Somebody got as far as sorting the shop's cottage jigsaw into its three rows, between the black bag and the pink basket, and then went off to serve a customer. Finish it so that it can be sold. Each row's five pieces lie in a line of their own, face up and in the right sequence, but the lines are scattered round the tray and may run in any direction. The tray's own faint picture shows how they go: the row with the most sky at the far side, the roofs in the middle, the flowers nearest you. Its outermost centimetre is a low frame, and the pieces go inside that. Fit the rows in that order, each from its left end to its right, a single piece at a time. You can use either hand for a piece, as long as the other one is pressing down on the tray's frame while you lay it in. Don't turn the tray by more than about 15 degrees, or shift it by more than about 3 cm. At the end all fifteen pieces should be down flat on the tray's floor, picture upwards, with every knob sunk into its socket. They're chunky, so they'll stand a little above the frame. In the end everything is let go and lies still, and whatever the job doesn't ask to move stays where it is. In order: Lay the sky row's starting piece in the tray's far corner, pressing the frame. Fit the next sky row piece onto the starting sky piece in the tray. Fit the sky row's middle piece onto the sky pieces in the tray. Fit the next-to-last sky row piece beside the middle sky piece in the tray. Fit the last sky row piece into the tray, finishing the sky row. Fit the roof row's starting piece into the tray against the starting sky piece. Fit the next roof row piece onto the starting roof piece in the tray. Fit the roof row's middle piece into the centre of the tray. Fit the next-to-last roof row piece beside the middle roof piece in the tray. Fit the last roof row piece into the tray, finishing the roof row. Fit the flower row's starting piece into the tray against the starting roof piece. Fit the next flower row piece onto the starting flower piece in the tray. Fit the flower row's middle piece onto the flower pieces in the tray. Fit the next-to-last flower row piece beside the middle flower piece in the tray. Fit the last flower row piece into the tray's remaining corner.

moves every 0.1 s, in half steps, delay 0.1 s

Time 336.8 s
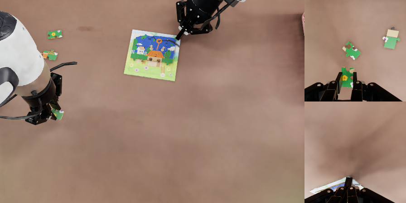C571 R521715374454582467570510429000e602589315 L439703314501600492538507592023e380551267

R502502496 L597524586503574508490
R502502496 L600526590501576507490
R502502496 L604530590501578507490
R502502496 L608532587499578506490
R502502496 L607534582497578505490
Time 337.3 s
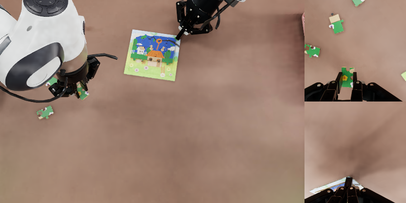C571 R521715374454582467570510429000e602589315 L455701328496600496577505564023e396557268

R502502496 L605538577496576505490e599574548
R502502496 L601542573496572505490
R502502496 L595544570496570505490
R502502496 L585546563497566505490
R502502496 L579550558497562507490
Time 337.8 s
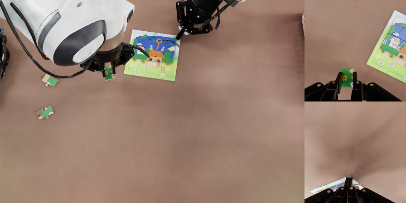C571 R521715374454582467570510429000e602589315 L473701342495600499597505524023e408565274

R502502496 L569554547497554507490
R502502496 L561556539497548507490
R502502496 L549560532496540505490
R502502496 L542562524496534505490
R502502496 L530560516494526504490
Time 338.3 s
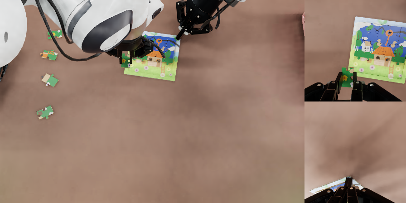C571 R521715374454582467570510429000e602589315 L483703351494600502600506496023e415573278

R502502496 L523558508493520506490
R502502496 L517552501493514506490
R502502496 L512548497494510504490
R502502496 L509544495494508504490
R502502496 L508542493494508504490
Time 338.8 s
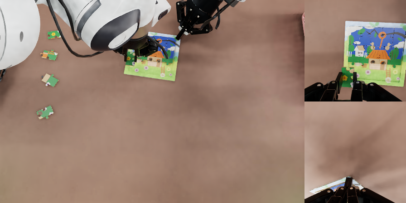C571 R521715374454582467570510429000e602589315 L486706353494600503599507489023e418576281

R502502496 L507542494494508504490
R502502496 L508542493494508504490
R502502496 L508542493494508504490
R502502496 L506542492494508504490
R502502496 L506542492494508504490
R502502496 L506542492494508504490
R502502496 L506542492494508504490
R502502496 L506542492494508504490
R502502496 L506540496494506504490
R502502496 L504530500
R502502496 L505516503
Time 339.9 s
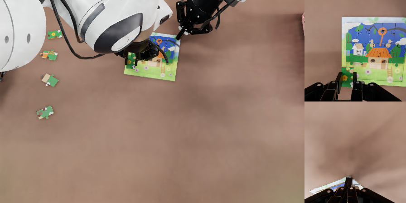C571 R521715374454582467570510429000e602589315 L486710352492600501599508486023e419578282

R502502496 L504504500
R502502496 L503498497
R502502496 L502496496
R502502496 L502498496
R502502496 L500498496
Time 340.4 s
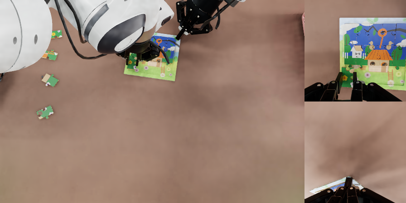C571 R521715374454582467570510429000e602589315 L487711353491600501599508485023e420580283

R502502496 L500498496
R502502496 L500498496
R502502496 L500498496
R502502496 L500498496
R502502496 L502498496
R501500498 L502502496
R500500500 L502506496
L503508497
L503512499
L503512499
L502514501
L504512502
L505512503
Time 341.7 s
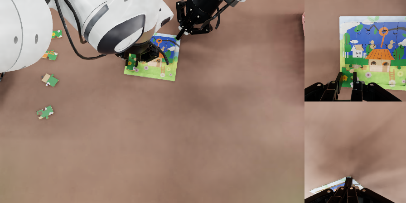C571 R521715374454582467570510429000e602589315 L486712353491600500598509485023e420580283

L506510501
L508508502
L508506502
L508506502
L507506503
L507506503
L507506503
L507506503
L506506501
L506506501
L506506501
L506504501
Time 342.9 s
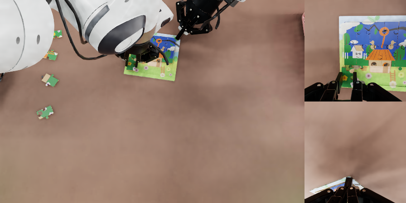C571 R521715374454582467570510429000e602589315 L486713353491600500598509485023e420581283

L506504501
L506502501
L504502500
L504502500
L504502500
L504502500
L504502500
L504502500
L503502499
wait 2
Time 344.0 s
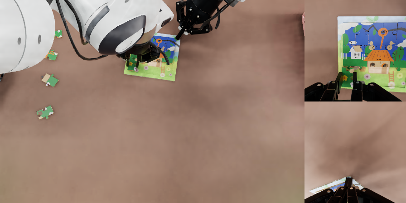C571 R521715374454582467570510429000e602589315 L487713353492600500599508485023e421581283

hold
hold
L500502500
hold
L500504500
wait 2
L500502500
L502502501
L502504501
L502504501
L502504501
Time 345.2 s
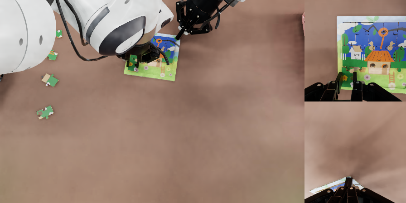C571 R521715374454583467570510429000e602589315 L487714353492600500599508485023e421582284

hold
hold
hold
hold
hold
hold
hold
L500496500
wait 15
L498498499500502500514
L500498500500502500508
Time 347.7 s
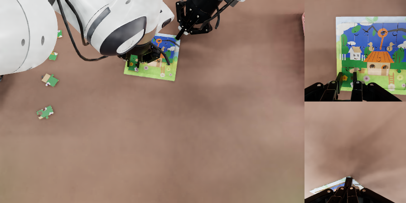C571 R521715374455583467570510429000e602589315 L487715353492600500599508485023e421582284

L500498500500502500508
hold
hold
hold
L498492499500500500511
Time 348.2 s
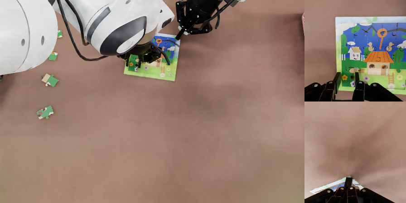C571 R521715374455583467570510429000e602589315 L488715353492600500599508485031e421582284

L498486499500500500511
L498476499500500500510
L497468501
L497466501
L495468502
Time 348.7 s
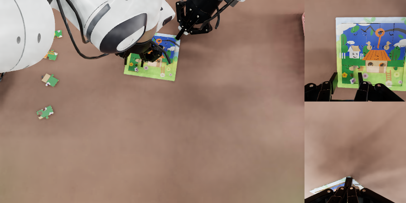C571 R521715374455583467570510429000e602589315 L488712353493600499599507485042e420581283

L492474503
L488478501503498503500
L482484501503492503500
L477488498503488503500
L470490493503480503500
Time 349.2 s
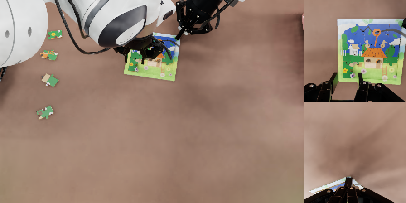C571 R521715374455583467570510429000e602589315 L488707353493600498599506486042e419579283

L463492485503472503500
L456494475503464503500
L452494469504458502500
L446494464504450502500
L443494461506444501500
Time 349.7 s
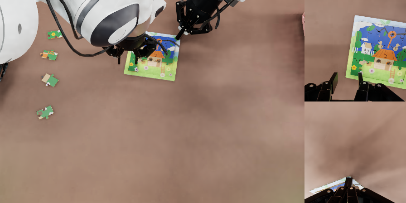C571 R521715374455583467570510429000e602589315 L483706351492600496600508503042e417576282

L436496457506438501500
L433496454507434499500
L426498450507428499500
L422496449505424498500
L419496447505420498500
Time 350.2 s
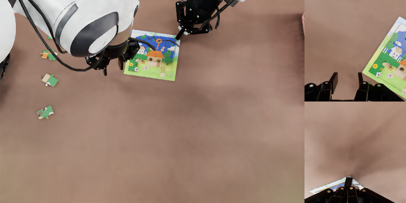C571 R521715374455583467570510429000e602589315 L472706344492600494591509541042e412570277

L417496446505418498500
L416496444505416498500
L415496441505414498500
L415498441505414498500
L417498442505414498500
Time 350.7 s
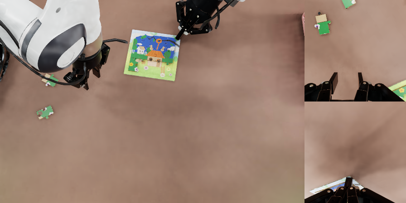C571 R521715374455583467570510429000e602589315 L457707335495600492559509580042e405562272

L420498444506416496500
L424498445506418496500e423458485
L428498445504422495500
L432498447504426495500
L436496453504432495500
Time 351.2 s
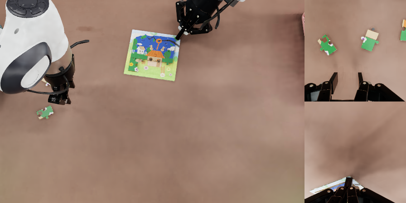C571 R521715374455583467570510429000e602589315 L443709326498600492511508599042e396557269

L440498457504436495500
L448500461504442495500
L455502464504448495500
L464502468504454495500
L470504473504460495500
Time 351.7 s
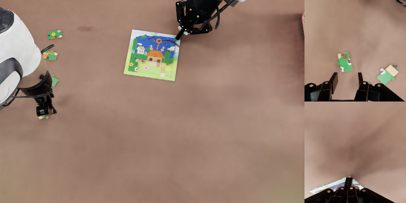C571 R521715374455583467570510429000e602589315 L432711320500600493475507597042e388553268

L480504477504466495500
L484504482504472495500
L491504487503478497500
L496502489503484497500
L501500494504488495500
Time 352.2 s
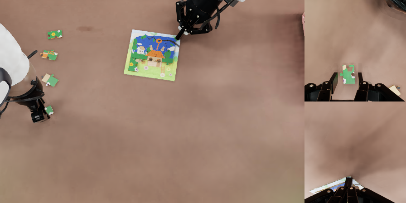C571 R521715374455583467570510429000e602589315 L427713317501600493460507591042e386552268

L503498497504490495500
L503496497504492495500
L503496497505496498500
L505496498505496498500
L505496498505496498500
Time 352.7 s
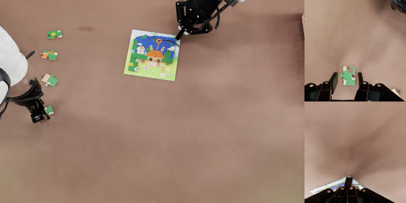C571 R521715374455583467570510429000e602589315 L427713316502600493457507590042e386552268

L503496499505496498500
L503496499505496498500
L503496499505496498500
L503496499505496498500
L503496499505496498500
L501496498503496497500
L501496498
L500496500
L500496500
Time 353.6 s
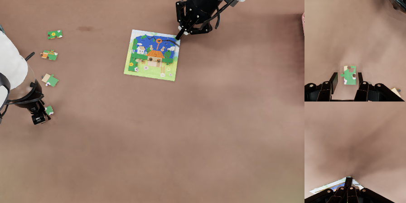C571 R521715374455583467570510429000e602589315 L427713316502600495456505590042e386552267

L502496501
L502496501
L502502501
L503508499
L503508499
L500512500
L498516504
L495518506
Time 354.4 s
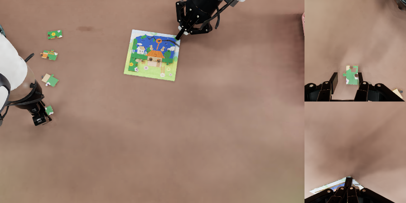C571 R521715374455583467570510429000e602589315 L428713315504600495455507589042e386552267

L493518510
L491518514
L491518514
L493516515
L493514515
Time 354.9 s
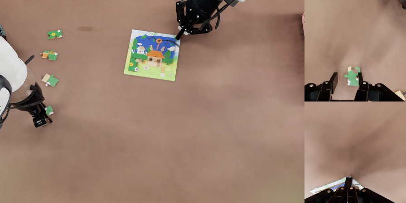C571 R521715374455583467570510429000e602589315 L428714314505600495455507589042e387553267

L493512515
L495512515
L495512515
L495512515
L495512515
L496512514
L496510514
L499508511
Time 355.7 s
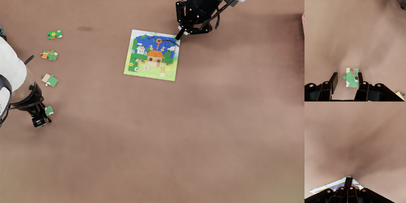C571 R521715374455583467570510429000e602589315 L427715315504600495455507589042e388553267

L503506508
L504504506
L504504506
L501502507
L501502507
L501502507
L501502507
L501502507
L502502505
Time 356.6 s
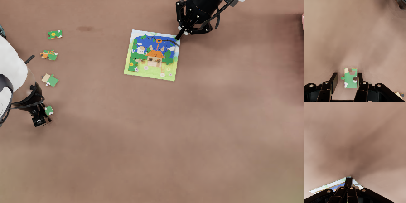C571 R521715374455583467570510429000e602589315 L427715315504600495456506589042e389554267

L501502503
hold
hold
hold
hold
L503500499500500500480
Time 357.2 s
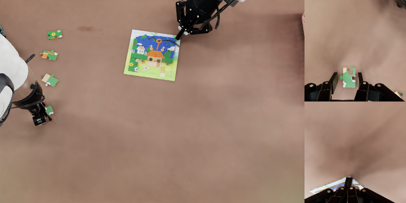C571 R521715374455583467570510429000e602589315 L427716316503600495456506590042e390554267

L502500501500500500480
L500500500500500500482
L500502500500500500493
L500502500500500500493
L500500500500500500493
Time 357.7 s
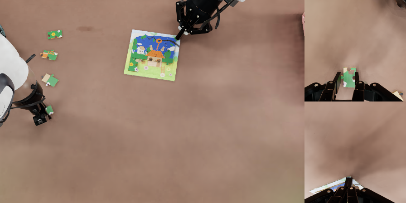C571 R521715374455583467570510429000e602589315 L427716316504600495456506590030e390554267

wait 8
L500498500
L500494500
L500488500
L498484499
L500474500
L504466495498502499490
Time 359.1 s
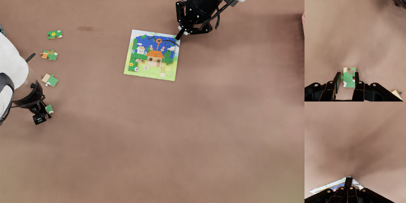C571 R521715374455583467570510429000e602589315 L427715317503600496457505590030e390554268

L514462493496506498490
L521460488495510496490
L527464490495516496490
L530468492495520497490
L536472499495528497490
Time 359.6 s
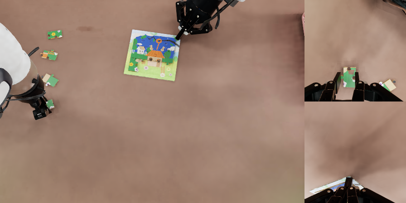C571 R521715374455583467570510429000e602589315 L429711319502600497463504593030e386552268

L541474506495538497490
L549478514496546498490
L553482520497552501490
L558490527497558501490
L561496535498564504490
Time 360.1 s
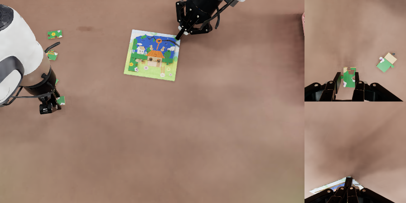C571 R521715374455583467570510429000e602589315 L438707321504600494488506599030e387553268

L564500543498568504490
L569504545498570504490
L575504548498574504490
L578504547498576504490
L581504548498578504490
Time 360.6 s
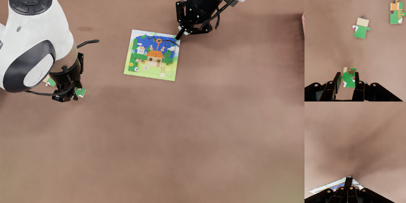C571 R521715374455583467570510429000e602589315 L451706329501600494534506594030e397557269

L582504551498578504490
L581504553498578504490
L578504556498580504490
L573504556499578506490
L571504557501578507490
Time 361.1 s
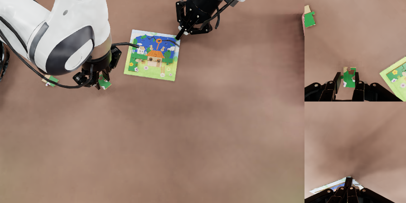C571 R521715374455583467570510429000e602589315 L468707336499600493576506565030e407565273

L567504555501574507490
L565504554502572505490e536546541
L558504551502566505490e530546540
L554504549502562505490
L545506545502554505490
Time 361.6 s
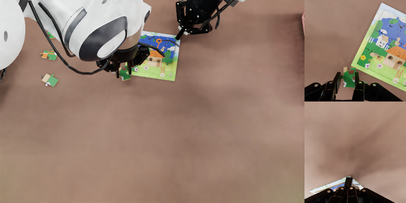C571 R521715374455583467570510429000e602589315 L482708344496600494597505524030e415573279

L542506543502550505490
L535508538502544505490
L531508534502538505490
L522510530504530506490
L514510526504524506490
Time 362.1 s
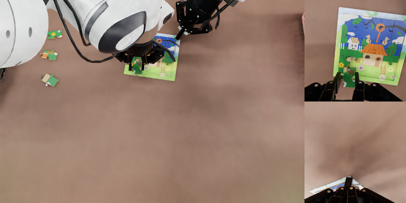C571 R521715374455583467570510429000e602589315 L490710349495600495600504495030e419579284

L508506521503518508490
L503504517503514508490
L498498514504508506490
L496494514504506506490
L492492512504504506490
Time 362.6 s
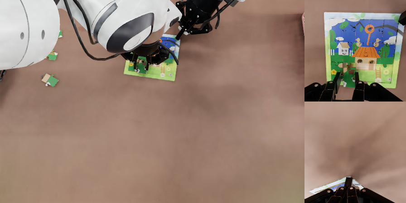C571 R521715374455583467570510429000e602589315 L493713350494600496599505487030e421583286

L492490512502504505490
L491490511502504505490
L491490511502504505490
L491492511504504506490
L491492509504502506490
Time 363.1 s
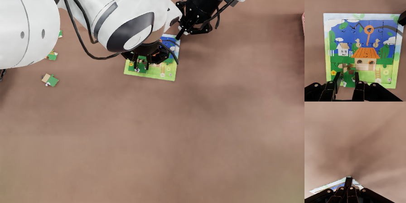C571 R521715374455583467570510429000e602589315 L493713351495600496599505486030e421583286

L491492509504502506490
L491492509504502506490
L491492509504502506490
L491492509504502506490
L494492508
L495494506
L496496505
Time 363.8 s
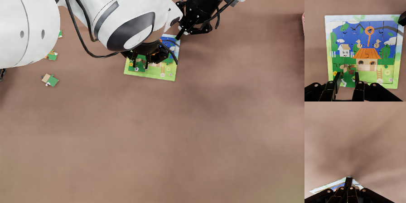C571 R521715374455583467570510429000e602589315 L493712352493600497598507484030e421583286

L497498503
L497498501
hold
hold
hold
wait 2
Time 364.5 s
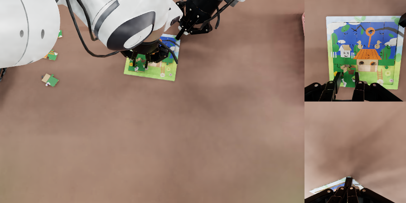C571 R521715374455583467570510429000e602589315 L492712352492600497599507485030e421583286

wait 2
L500502500
hold
L500504500
L500506500
L502508501
L502508501
L502508501
